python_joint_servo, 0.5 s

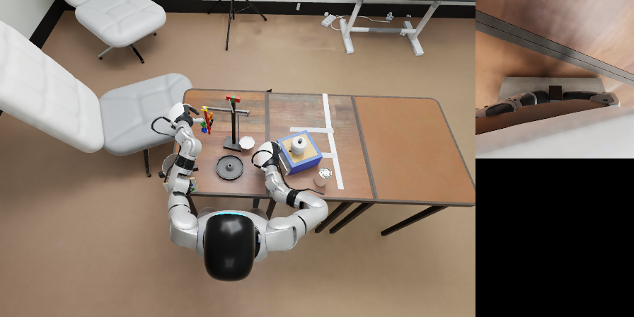R joints -32 -52 82 -9 -77 39 33, 396 -174 45, 27 -46 -85, 89 45 4, 16, tips -19 121 166, -20 147 171, -20 111 95, -39 113 88, -57 125 83. L joints -47 23 -17 18 32 67 -27, 505 160 202, 45 -60 -66, 80 60 0, 23, tips 5 117 169, 5 152 171, 13 112 98, 34 115 95, 53 125 92. Camera -173 -20 1067, 49 1 -87, 4 -100 0
right.servo_j([-0.554, -0.906, 1.423, -0.164, -1.352, 0.680, 0.579])
right.gripper.move(0.016)
right.move_thumb(-0.019, 0.121, 0.166)
right.move_index(-0.020, 0.147, 0.171)
right.move_middle(-0.020, 0.111, 0.095)
right.move_ring(-0.039, 0.113, 0.088)
right.move_little(-0.057, 0.125, 0.083)
left.servo_j([-0.824, 0.400, -0.305, 0.310, 0.551, 1.161, -0.477])
left.gripper.move(0.023)
left.move_thumb(0.005, 0.117, 0.169)
left.move_index(0.005, 0.152, 0.171)
left.move_middle(0.013, 0.112, 0.098)
left.move_ring(0.034, 0.115, 0.095)
left.move_little(0.053, 0.125, 0.092)

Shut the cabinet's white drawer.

right.servo_j([-0.553, -0.942, 1.401, -0.116, -1.296, 0.641, 0.500])
right.gripper.move(0.000)
right.move_thumb(-0.019, 0.121, 0.167)
right.move_index(-0.020, 0.148, 0.171)
left.gripper.move(0.026)
